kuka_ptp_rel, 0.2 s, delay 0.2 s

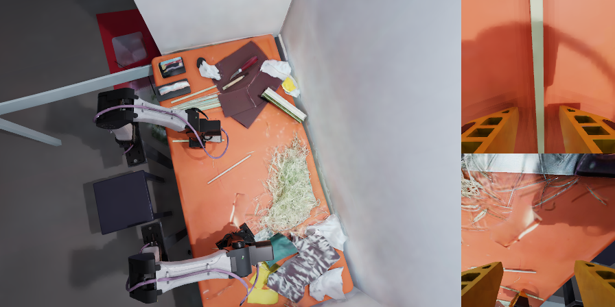R joints -9 102 83 -74 -12 61, 318 -246 125, 0 20 -98, -94 -33 -6, 67. L joints -14 102 56 -44 0 1, 282 161 7, 1 0 -100, -25 -97 0, 39. Camera 340 -128 1067, 5 18 -98, 96 -27 0

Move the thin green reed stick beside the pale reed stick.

R: GRIP(68.2)
L: PTP_REL {A1 0.02, A2 0.00, A3 -0.11, A4 0.05, A5 0.00, A6 -0.02}
L: GRIP(37.5)
